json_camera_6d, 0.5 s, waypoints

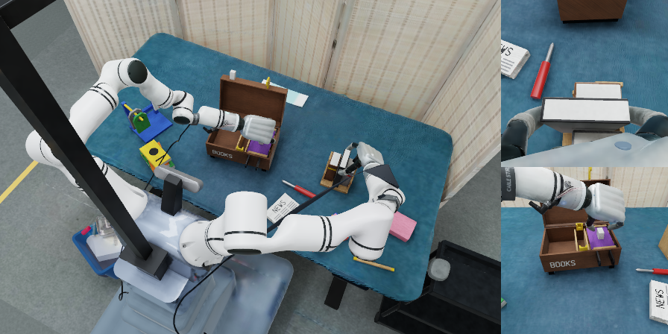R 313 -14 1215, -60 20 78, 36 -80 48, 76, tips -4 79 139, -13 143 153, -15 87 76, -34 78 72, -51 80 66. L 39 -107 1275, 10 21 97, 95 26 -15, 41, tips 3 89 128, 20 126 150, 21 87 84, 37 78 73, 54 80 67. Camera 1155, 1 -53 -85
{"right": {"position": [0.313, -0.014, 1.215], "rotation": [-0.719, -0.563, -0.408, 0.356, -0.802, 0.479], "gripper": 0.076, "thumb": [-0.004, 0.079, 0.139], "index": [-0.013, 0.143, 0.153], "middle": [-0.015, 0.087, 0.076], "ring": [-0.034, 0.078, 0.072], "little": [-0.051, 0.080, 0.066]}, "left": {"position": [0.039, -0.107, 1.275], "rotation": [0.284, -0.942, 0.179, 0.954, 0.259, -0.153], "gripper": 0.041, "thumb": [0.003, 0.089, 0.128], "index": [0.020, 0.126, 0.150], "middle": [0.021, 0.087, 0.084], "ring": [0.037, 0.078, 0.073], "little": [0.054, 0.080, 0.067]}}

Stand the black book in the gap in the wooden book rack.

{"right": {"position": [0.313, -0.007, 1.228], "rotation": [-0.720, -0.559, -0.411, 0.353, -0.805, 0.476], "gripper": 0.028, "thumb": [-0.004, 0.079, 0.139], "index": [-0.013, 0.142, 0.153], "middle": [-0.015, 0.087, 0.076], "ring": [-0.034, 0.079, 0.072], "little": [-0.051, 0.080, 0.066]}, "left": {"position": [0.039, -0.107, 1.275], "rotation": [0.285, -0.942, 0.177, 0.953, 0.259, -0.154], "gripper": 0.047, "thumb": [0.003, 0.089, 0.128], "index": [0.020, 0.125, 0.150], "middle": [0.021, 0.087, 0.084], "ring": [0.037, 0.078, 0.073], "little": [0.054, 0.080, 0.067]}}
